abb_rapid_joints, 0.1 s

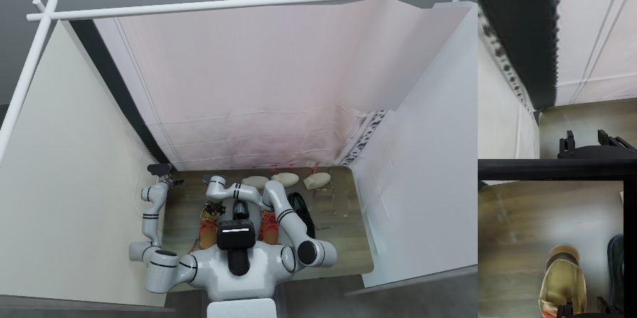R joints 90 121 -121 -52 -118 -84 257, 291 94 131, 2 9 -100, -13 -99 -9, 41. L joints -23 -105 80 91 150 78 -185, 470 280 152, 55 -9 -83, -15 -99 1, 42. Camera -141 -5 1459, 47 -2 -88, -8 -100 -2
T_ROB_R: MoveAbsJ [89.8,120.7,-120.9,-52.0,-117.7,-84.4,257.1], vmax, fine, tool0;
T_ROB_R: g_MoveTo 41.0;
T_ROB_L: MoveAbsJ [-23.4,-105.4,79.9,90.8,149.9,77.6,-184.5], vmax, fine, tool0;
T_ROB_L: g_MoveTo 41.6;

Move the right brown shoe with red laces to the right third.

T_ROB_R: MoveAbsJ [88.7,123.6,-122.3,-47.6,-119.0,-80.6,255.3], vmax, fine, tool0;
T_ROB_R: g_MoveTo 40.5;
T_ROB_L: g_MoveTo 40.9;
